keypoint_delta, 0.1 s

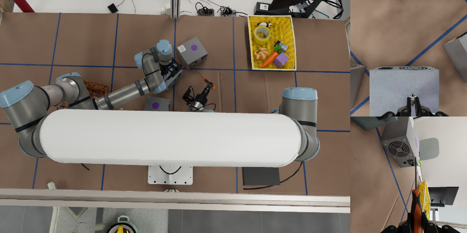R 225 1513 584, 48 31 82, 22 -95 23, 24. L -41 1501 661, 0 100 -1, -67 0 -74, 11. Camera 1627, 1 97 25, 100 -1 0

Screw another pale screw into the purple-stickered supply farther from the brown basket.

R499501499505477505495521494 L604500536506500509494500491
